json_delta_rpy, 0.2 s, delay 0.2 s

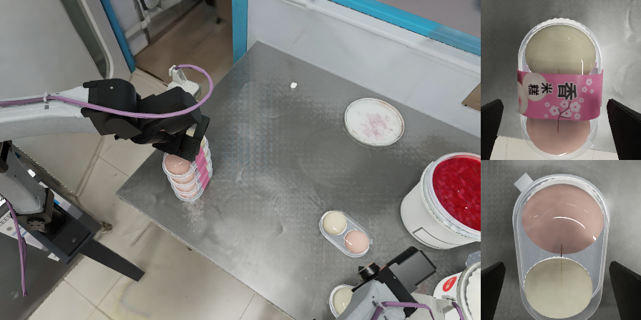R 270 -466 51, 12 -40 -91, -95 -31 1, 87. L 313 80 212, 60 11 -80, 15 -99 -2, 87. Camera 63 -255 823, 41 27 -87, 55 -83 0

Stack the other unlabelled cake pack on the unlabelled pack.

{"right": {"position": {"x": 0.5, "y": 0.4, "z": -2.2}}, "left": {"position": {"x": -0.2, "y": 0.5, "z": 7.0}}}
